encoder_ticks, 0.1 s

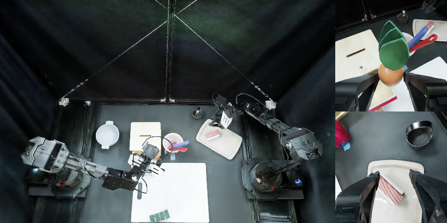R joints -70 -2 40 56 44 -76, 276 -228 103, 7 64 -77, 86 -43 -28, 46. L joints -13 3 18 -131 -67 83, 58 57 191, 63 -33 -70, -45 -89 1, 38. Camera -218 20 1235, 43 -2 -90, 1 -100 2
1254,2027,2508,2681,2548,1188,46,1901,2081,2251,561,1285,2996,38

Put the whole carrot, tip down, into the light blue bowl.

1333,2003,2488,2552,2456,1437,45,1922,2022,2328,560,1273,2983,22
